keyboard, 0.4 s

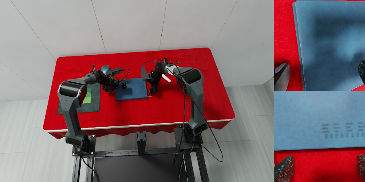R 70 973 537, -30 95 -3, -6 1 100, 90. L -140 955 513, 34 93 14, 94 -35 2, 96. Camera 992, -2 89 46, 100 2 0

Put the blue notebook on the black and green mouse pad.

R> a2 r6 w4 i1 L> x1
